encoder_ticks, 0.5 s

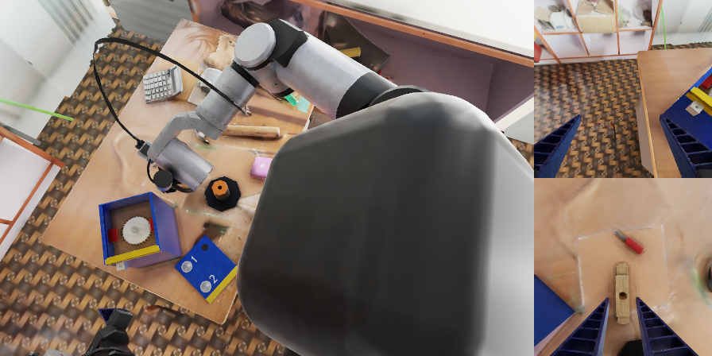R joints -72 -47 82 -91 -50 64 -1, 462 -183 58, 41 -11 -91, -27 -96 0, 36. L joints -9 8 8 -137 14 83 93, 443 222 226, 80 -12 -58, -14 -99 0, 103. Camera 131 17 889, 9 -31 -95, -96 -29 0
1233,1509,2984,1016,1485,2780,2037,36,1949,2144,2134,492,2209,2995,3104,103

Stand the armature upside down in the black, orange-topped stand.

1161,1453,2938,917,1407,2870,2036,36,1949,2144,2134,492,2209,2995,3104,103
